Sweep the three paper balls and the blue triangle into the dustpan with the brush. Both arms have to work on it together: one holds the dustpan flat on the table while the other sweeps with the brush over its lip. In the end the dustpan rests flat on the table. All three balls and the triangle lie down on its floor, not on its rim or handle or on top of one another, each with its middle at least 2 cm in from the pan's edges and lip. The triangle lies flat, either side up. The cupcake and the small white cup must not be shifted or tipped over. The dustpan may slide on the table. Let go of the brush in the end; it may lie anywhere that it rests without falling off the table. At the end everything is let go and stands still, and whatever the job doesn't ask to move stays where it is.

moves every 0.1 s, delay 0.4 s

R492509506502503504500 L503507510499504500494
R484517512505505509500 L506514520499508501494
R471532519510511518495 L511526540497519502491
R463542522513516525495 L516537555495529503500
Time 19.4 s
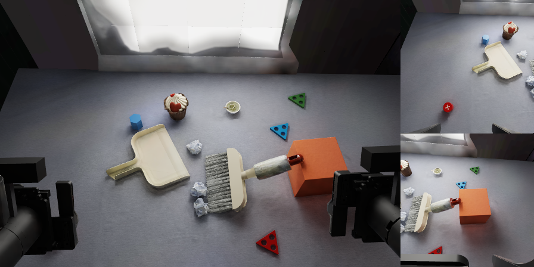C558 R561635301499567574600498503073 L437638297498570572600501502074

R461540524518521531495 L519539562494538504490
R462529528523524534500 L519536561495542504500
R464518532526526536500 L519531556496545504490
R465512534528527538500 L520531552496546503500
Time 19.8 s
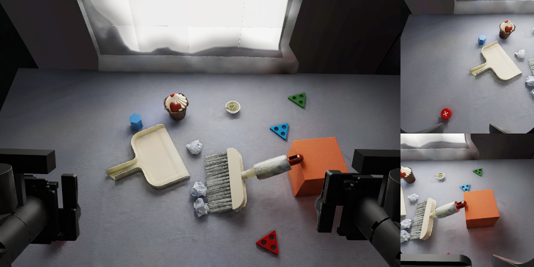C558 R556642304496564577600508498068 L439642304503571570600502493061

R467514537528527538500 L520539545494547503495
R469519536527527539500 L519549538491547504500
R477519542526526537500 L517559528489543504500
R484513548527526537500 L515565519487540503500
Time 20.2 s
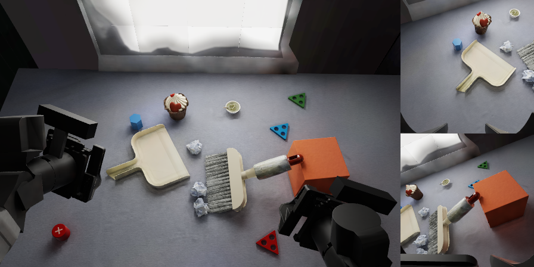C558 R543658308496551586591537482066 L444652326525576561590505457049

R495499546525522530500 L512558503488531502500
R500488540522517524500 L510549492489523501500
R501474528519510517500 L507533481490514500500
R501474518514506511500 L505518485493508499500
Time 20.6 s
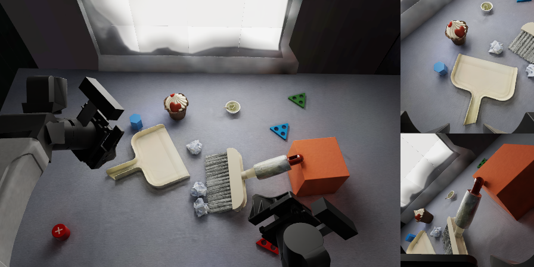C558 R532672318503536593569566472066 L448663346543578545564508424047

R502487506507503506500 L504512490495505499500
R502498501502502503500 L504511491495503499500
R502503500 L504511492495503499500
R502505500 L504513492494502498500
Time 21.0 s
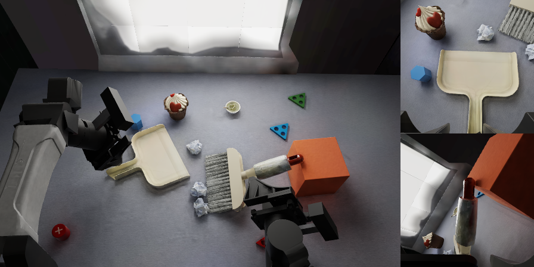C558 R531673328511521597550583476066 L449675348549582530547505412047

R502505500 L503513493495502499500
R502506499 L502512494496501499500
R501505499 L501508495497501500500
R501503499 L501504497
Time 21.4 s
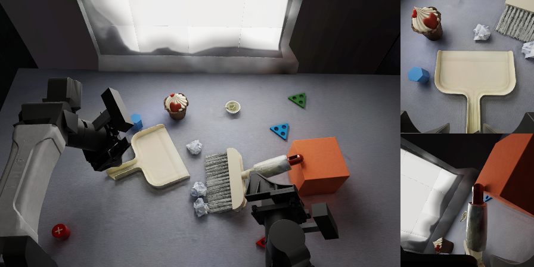C558 R530670329512517598546586479066 L450675347550582529545504411047

R500502499 L501504498
L501503499
R500502499
hold
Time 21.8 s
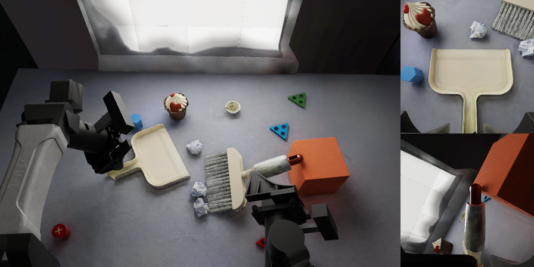C558 R531671329513517598546586479066 L450677346551582526544501410048

hold
hold
hold
hold
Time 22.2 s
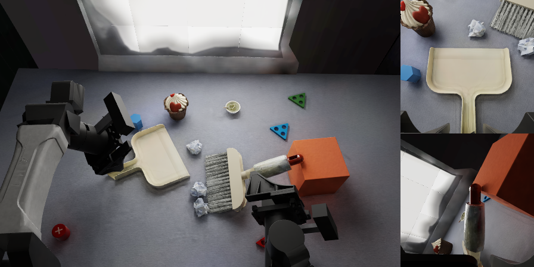C558 R531671329513518598546586478066 L450678345551583525544500410048

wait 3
R503504506 L503509500
R505507513 L506518500499500500500
R506507520 L507525501
R505501525 L507523506
R502495525503499501500 L505521510504500500500
R499495523503499501500 L502518511504499500500
R499497521 L500510511504499500500
R500498519 L499504510504498500500
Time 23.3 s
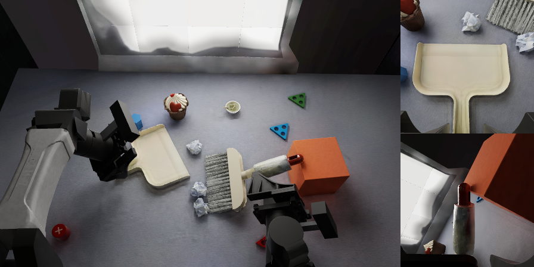C558 R533676332515520597546585475066 L452684343551583521542497409048

R501497514 L499500508503498500500
R500496509 L499499506503498500500
R499496505 L499497506
R498496505 L499497505
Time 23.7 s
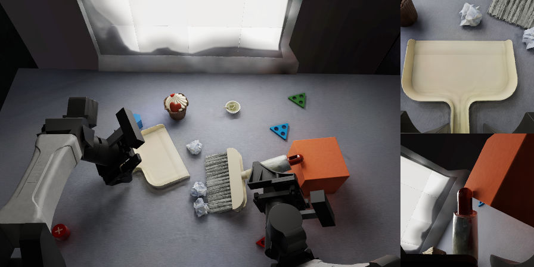C558 R534676338515519597545586476066 L453690344551583521542497409048

R498496504 L499495505
R499497504 L499495505
R500500502 L499495505
L499495505
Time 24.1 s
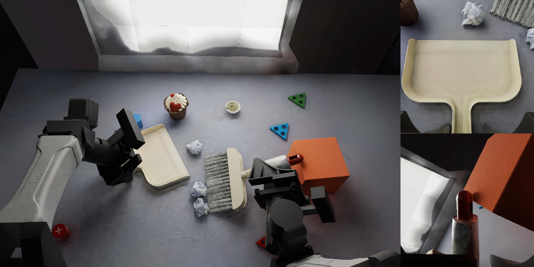C558 R534676340515518597545586477066 L453691344551583522542498409048

R501502500 L499496505
L499496504
L499496501
L499497498
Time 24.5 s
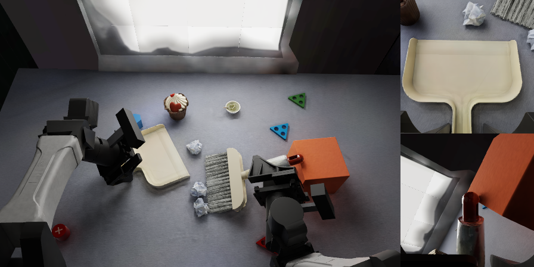C558 R534675341514517597545587478066 L453691344551583522543497410048

L499497497
L499497497
L499497497
L499497497
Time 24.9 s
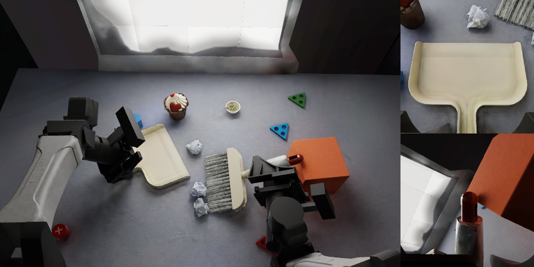C558 R534675341514518597545586478066 L453691346551582525543500410048

L499497497
L500497497
L500497498
L500497499
L500497500
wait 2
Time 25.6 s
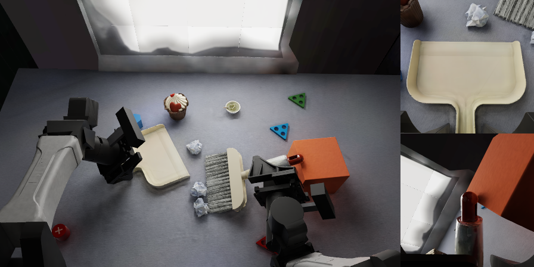C558 R534675341514518597545586478066 L453691346551583524543499410048

hold
hold
R500500500500500500460 L500500501500500500460
R500500500500500500460 L500500501500500500460
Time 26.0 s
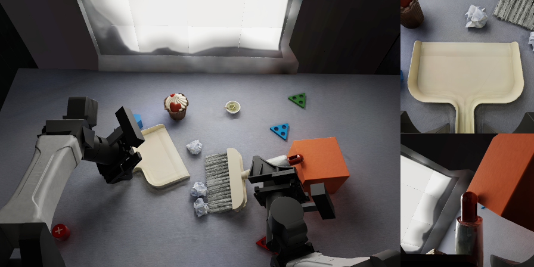C558 R534675341514518597545586478066 L453690345551583524543500410048

R500500500500500500460 L500500501500500500466
R500500500500500500468 L500500501500500500479
R500500500500500500469 L500500501500500500479
R500500500500500500469 L500500501500500500479
R500500500500500500469
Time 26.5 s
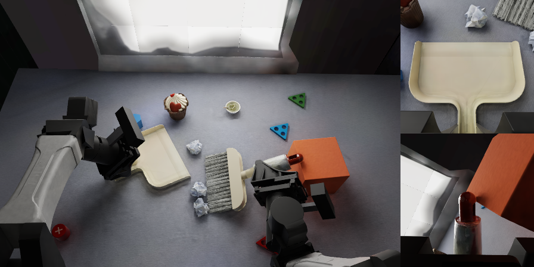C558 R534675341514518597545586478033 L453690345551583524543499410022

R500486500500499499490 L496491501503499500490
R500473501 L491481502507498500490
R498450507504492495490 L485473486507494500490
R495428514508485491490 L482466473508491500490
R490416526514478488490 L480467462507487500490
R486414532517473486490 L482471460507484500490
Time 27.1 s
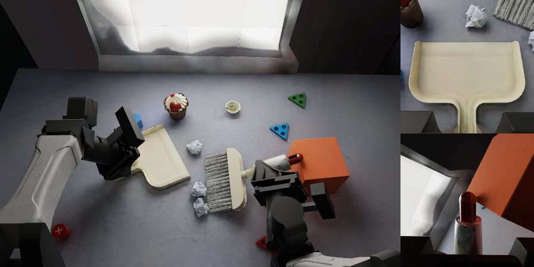C558 R534675341514519597546586477032 L453690345551583524543499410022

R479433537517469483490 L490482459507483500490
R474453539515467481490 L498491456506483500490
R468471540514466480490 L510500456504484499490
R465488538512465479490 L519504458504484499490
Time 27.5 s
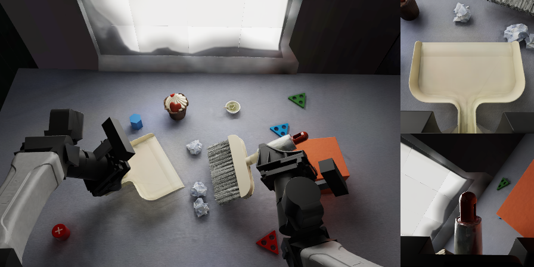C558 R535660347503513599555582487032 L449681331548583528550500413022

R463497532511465479490 L527511467504488499490
R462496529512465479490 L528517473503490498490
R463499524514466479490 L520519487503492498490
R463503520515466480490 L513518496503493499490
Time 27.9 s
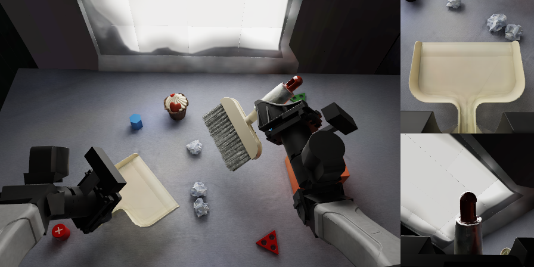C558 R530643363476497597567572519032 L449678311542584535563502422022

R465514511514468481490 L509514503504495499490
R467525504512470482490 L509511505505497499490
R473530496510474484490 L508513501502498499490
R477530493508478486490 L507516497500498499490
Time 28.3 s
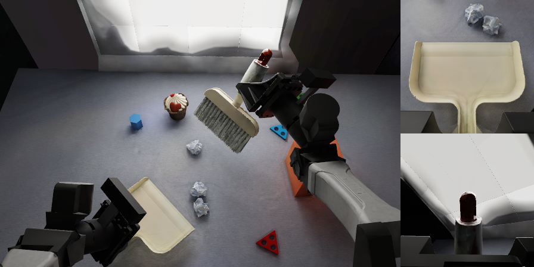C558 R521644376446494584569554549032 L457683299540584536567500426022

R481524491507482489490 L505514498
R484518491508485492490 L503512499
R487507493507490495490 L502510500
R491499495506494497490 L502509501
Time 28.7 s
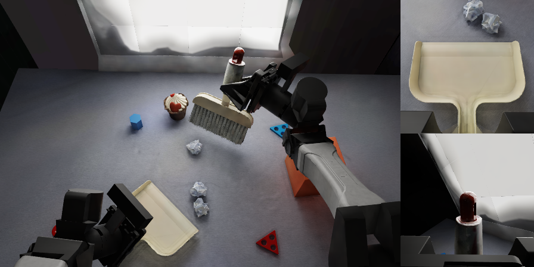C558 R512652380424496565559537572032 L459686298538584539569502428022

R493497496504496498490 L502509500
R495497498503497499490 L502509499
R495498498 L501507499
R495498499 L501504499
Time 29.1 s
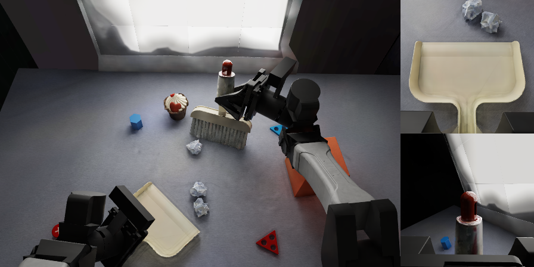C558 R510659379416500555552530580032 L460687298538584539570502428022

R496498499
R498498500
R498499500
R498499500
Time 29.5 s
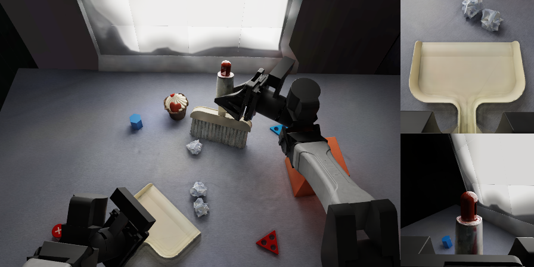C558 R509658378415499553551528582032 L460689297538584539570501429022

R498499500
hold
hold
hold
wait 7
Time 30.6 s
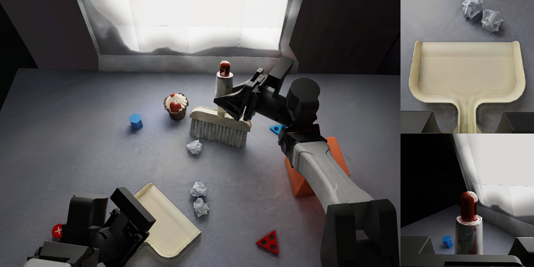C558 R509658378415499552550527582032 L460689298538583539570501429022

R498500492501501500490 L500501500
R495501483503502500490 L500502500
R492503472503503499490 L500503500498500500490
R491505464501503499490 L500503500
R490505454499508499490 L500503500
R490506446497513500490
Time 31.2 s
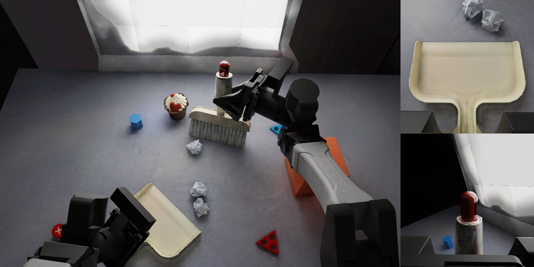C558 R509658377415498552550525583032 L460689298538583539570501429022

R489506442496518500490
R489505445496523500490
R487505452497525500490
R486504457497527500490
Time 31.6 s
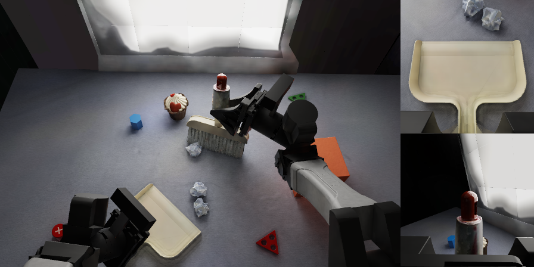C558 R506658367419495558556520580032 L460690297538584539571500429022

R482503461497525500490
R480503461497524500490
R481502464497518500490
R483501467497513499490
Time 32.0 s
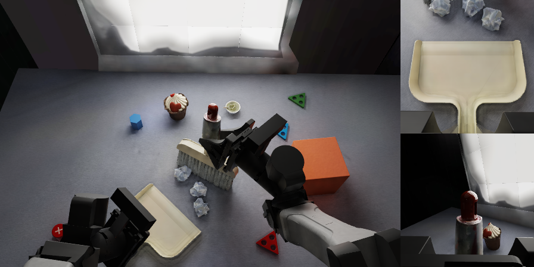C558 R500658348431495572570521568032 L461690298539584539571500429022

R493502477494510502490
R501503485492508504490
R502506488486504510490
R500509488481501515490
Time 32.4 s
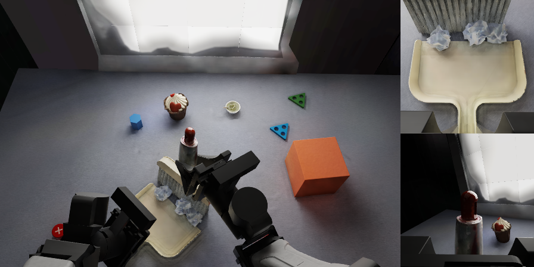C558 R487658335443495582580522556032 L461690298539584538570500429022

R497511486480499517490
R494512484479497518490
R490510482482495515490
R489509482486495511490
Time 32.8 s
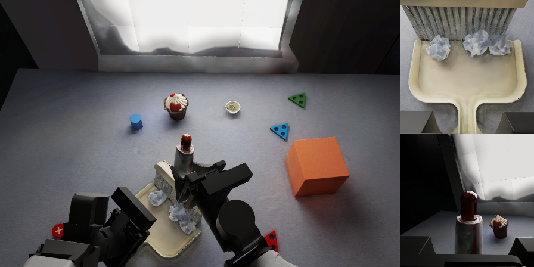C558 R487658333451496587584524548032 L460690298538584538570500429022

R488508481488493508490 L502500501
R487508480489492506490 L502500501
R486507480490492506490 L502500501
R486507480490492505490 L502500501
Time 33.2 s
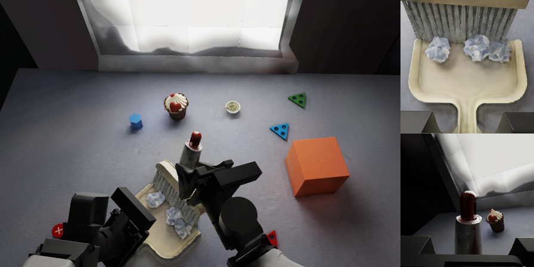C558 R489659334456499590583538542032 L460690297538585537570500429022

R486508481492492505490 L501500501
R486507484494492503490 L501500501
R486506488496493502490 L502500501
R487506490497493501490 L502500501
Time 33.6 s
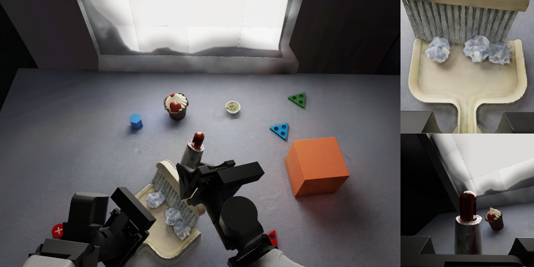C558 R490659334456501590582541539032 L460690297538585537570500429022

R488506491497494500490 L502500501
R488506490498494500490 L502500501
R498504499500488497490 L502500501
R510501507503482495490 L502500501
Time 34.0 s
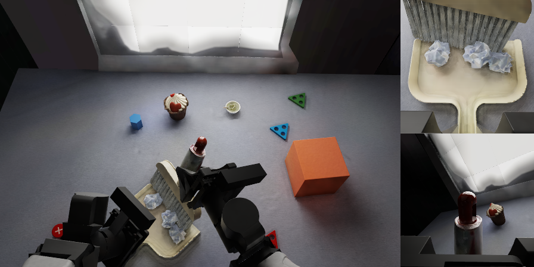C558 R489659332455503589580546539032 L460690297538585537571500430022

R514500511504480493490 L502500501
R518499515505483492490 L502500501
R516500515506491492490 L502500501
R514501515507497492490 L502500501
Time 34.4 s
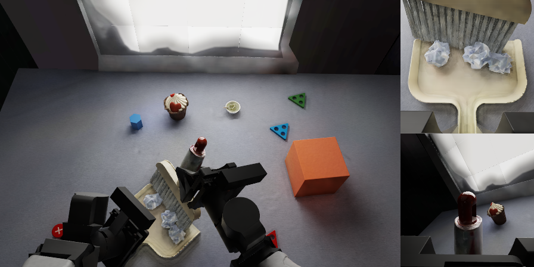C558 R489659332452503588578547541032 L460690297538585537571500430022

R514502516507502493490 L502500501
R515502517507505493490 L502500501
R517503519506506494490
R519503520506508494490
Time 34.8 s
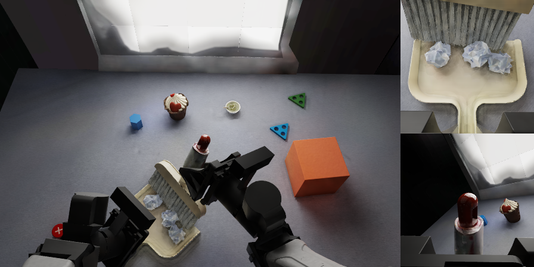C558 R491659331435504576568547556031 L460690297538585537571500430022

R517503519506508494490
R516503517505508494490
R515504515505507495490
R513504511503506496490
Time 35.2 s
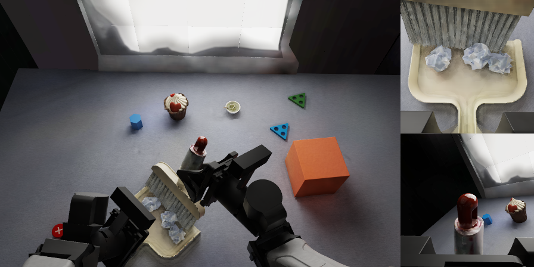C558 R489658330432504573566546559031 L460690297538585538571500430022

R508503505502504497490
L498500499
R497499497 L498500499
R496499496 L498500499
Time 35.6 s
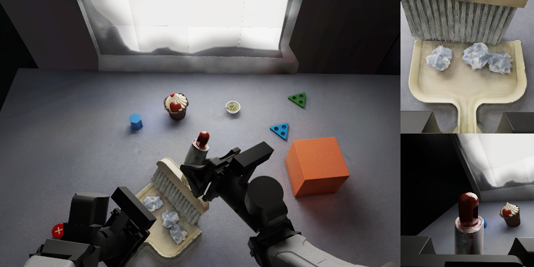C558 R492659334435503576570542558031 L461690298539584538570500429022

R496499496 L498500499
R497499496 L498500499
R498499497 L498500499
R498499497 L498500499
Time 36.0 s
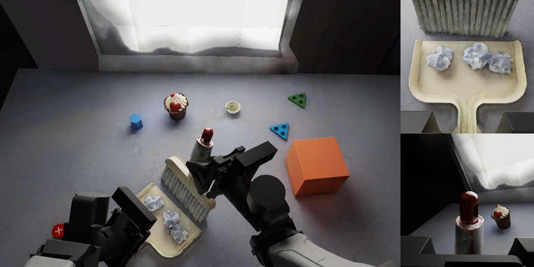C558 R494659336438504578573539556031 L461690298539584538570500429022

R499499498 L498500499
R499499498 L498500499
R499499498 L498500499
R499498499 L498500499
R499498499 L498500499
R499497499 L498500499
R499497499
R501496496
R503496493500500500490
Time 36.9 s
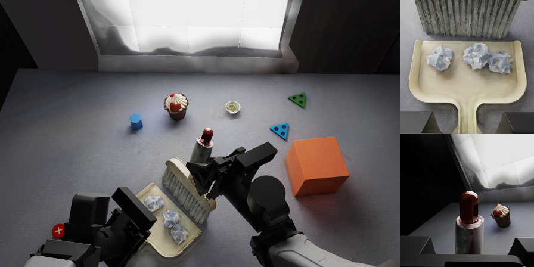C558 R494660335438504578573539556031 L461690298539584538570500429022

R500496490
R496496488500499500490
R489496488499498501490
R483497486499496501490
R480498485497495503490
R479500485496494505490
R481502485494495506490
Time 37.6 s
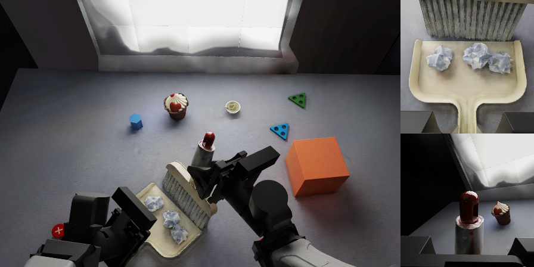C558 R495660333438505578573540555031 L461690298539584538570500429022

R482503486493495506490
R487502490495497505490
R491500494497498504490
R495499497499499503490
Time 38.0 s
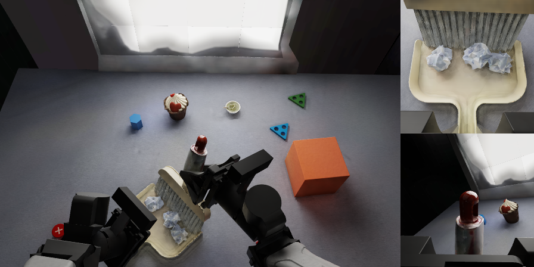C558 R490660330435504576570543557031 L461690298539584538570500428022

R496498499
R496498499
R496497500
R496497500
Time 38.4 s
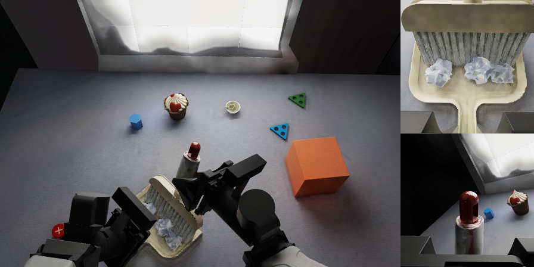C558 R487661326433506574566549556031 L461690298539584538570500428022

R496497500
R498497501
R499497502
R499497502
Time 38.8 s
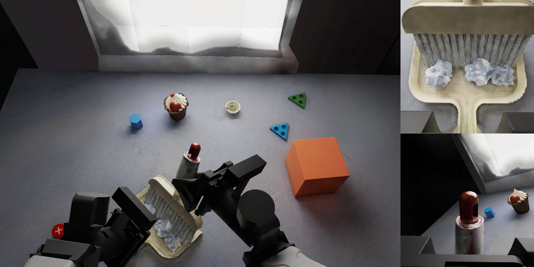C558 R487661326433506574566550556031 L461690298539584538570500428022

R500497502
R500497501
R500497501
R500497501
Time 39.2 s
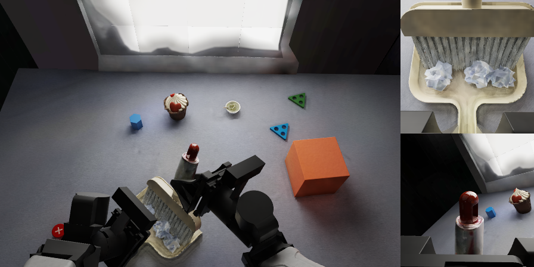C558 R486661326432506573565550557031 L461690298539584538570500428022

R500498501
R500498501
R500498501
R500498501
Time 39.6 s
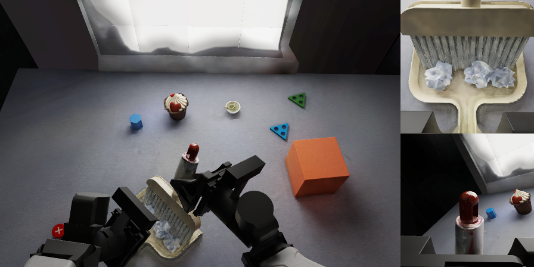C558 R486661326432505573565550557031 L461690298539584538570500428022

R500498501
R500498501
hold
R500498501
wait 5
R509494508
R517487517
R529477527500503497490
R543470537500507494490
R548469537501513489490 L504493499497500501490
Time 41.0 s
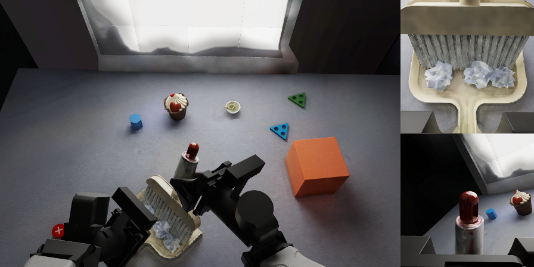C558 R486660326432504573565550557031 L461690298539584538570500428022

R547468534503517484490 L507485498494500501490
R543475531504521480490 L514478512495502501490
R544483532503526477490 L523474527498504500490
R545493533502529474490 L530480540500506499490
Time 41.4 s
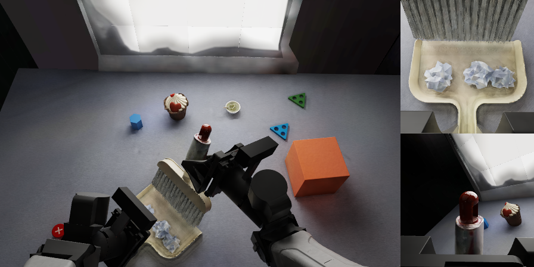C558 R494654336435504576568548555031 L461690297539584537570500428022

R547497534502532473490 L532487543501507499490
R546498536503532473490 L531494542500508499490
R544502538503533473490 L530498540499510499490
R545513541501533472490 L530498541500511499490
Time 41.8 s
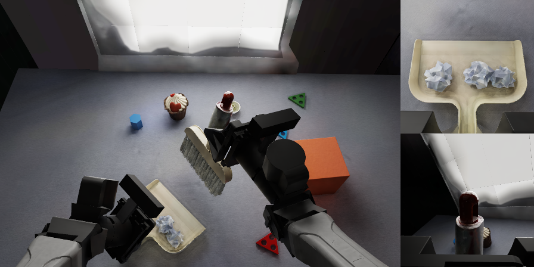C558 R506644348452507587584533544031 L464684301537587531568497427022

R548522541500533472490 L532497543500512499490
R553526539499532473490 L534498544501513498490
R557524538500531474490 L536499545502513497490
R561522532500525479490 L534503541503512496490
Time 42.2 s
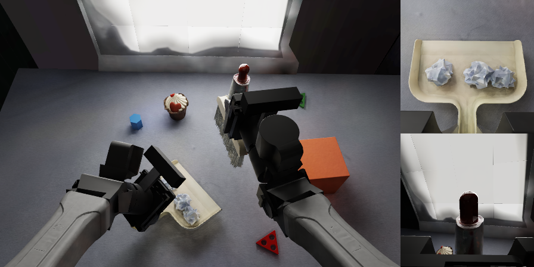C558 R516637361481505598598510519031 L473683315538589526563496422022

R564520527501521483490 L532506536503510496490
R562519518501515489490 L527508528503508496490
R555518513502510493490 L524508522503507496490
R539519506501505496490 L520508518504505495490
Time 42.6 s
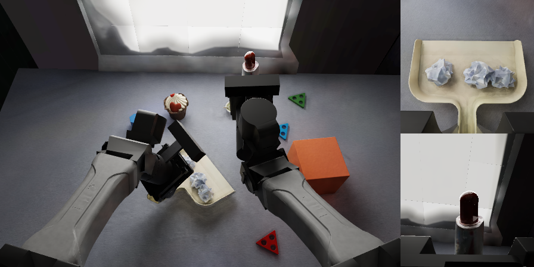C558 R527643374508504600599487492031 L481684330539589522555497416022

R527522502501502497490 L519507519505504495490
R518528498 L518509516505504495490
R514535496498499497490 L518511516505504495490
R509532496497499497490 L516509511504503495490
